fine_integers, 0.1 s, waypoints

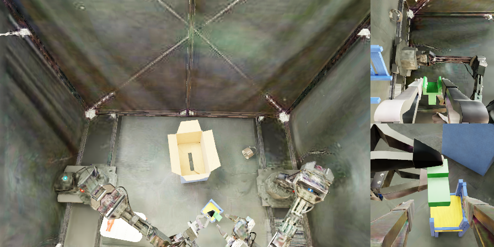R -179 -144 222, 58 64 -50, 74 -67 1, 44. L -147 -105 211, 55 -84 0, 0 0 100, 27. Camera -234 23 1239, 44 -1 -90, 2 -100 1
-17874,-14372,22175,-22079,-9930,-12784,4397,-14685,-10496,21068,15261,4564,4565,2717

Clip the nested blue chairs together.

-17280,-13963,21775,-22211,-9757,-12823,4388,-14684,-10494,21061,15255,4568,4495,0
